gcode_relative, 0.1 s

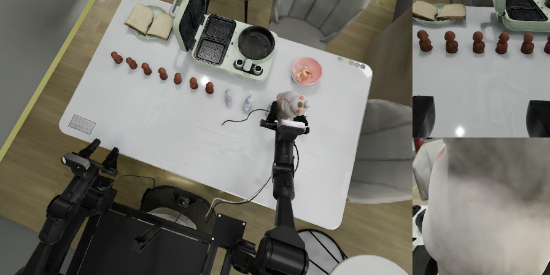R 507 -240 239, 98 19 -11, 19 -98 -2, 61. L 181 286 201, 95 -3 -31, -3 -100 0, 56. Camera 177 -74 944, 20 7 -98, 34 -94 0

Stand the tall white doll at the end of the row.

T1 G91 G1 X5.9 Y-19.5 Z-1.8 A-0.1 B0.3 C-1.8 S20.1
T2 G91 G1 X0.0 Y0.0 Z0.0 A0.0 B0.0 C0.0 S55.9
